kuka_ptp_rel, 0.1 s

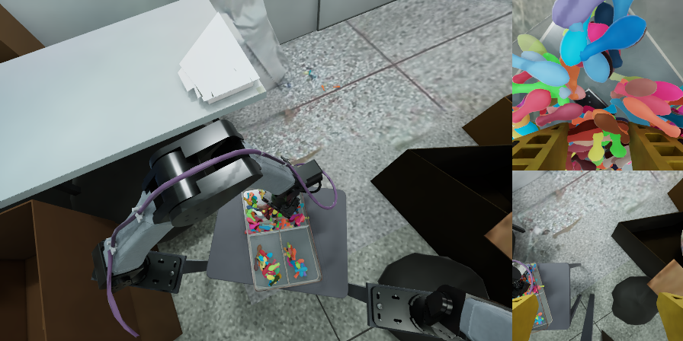R joints -12 77 98 -83 -5 -11, 278 -355 316, 49 -2 -87, 0 -100 2, 93. L joints -55 142 78 -27 0 -26, 225 -5 -143, -1 1 -100, -48 -88 0, 43. Camera 51 0 561, 37 11 -92, 13 -99 -7

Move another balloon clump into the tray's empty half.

L: PTP_REL {A1 -0.33, A2 -3.23, A3 0.40, A4 -3.65, A5 -0.02, A6 -0.34}
L: GRIP(37.2)
